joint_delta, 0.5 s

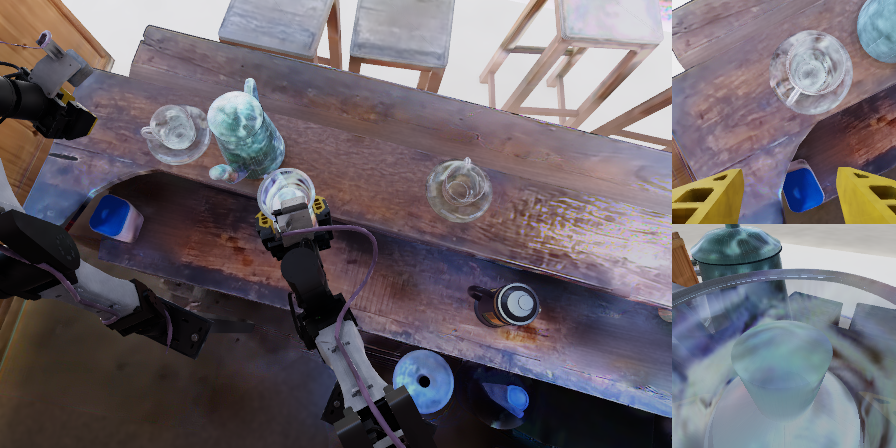R joints 51 87 32 39 11 3, 289 68 298, 74 61 -29, 64 -77 1, 74. L joints 48 100 101 -80 22 62, 283 460 375, 40 -13 -91, -29 -96 0, 51. Camera 117 -99 1121, 21 9 -97, 40 -91 0

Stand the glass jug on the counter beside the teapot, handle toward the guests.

R512552654502764559459 L500500500500500500501
